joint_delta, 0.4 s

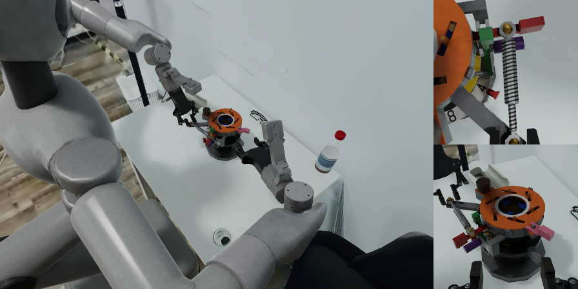R joints 79 87 -98 -96 72 -10 58, 400 -245 270, 31 90 -31, 94 -33 0, 49. L joints -98 45 114 -109 -71 35 -21, 377 30 161, 9 -52 -85, -99 -17 0, 22. Camera 21 -565 878, 39 49 -78, 78 -63 0

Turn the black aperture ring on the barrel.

R500500500500500500500501 L478535496498505486457499
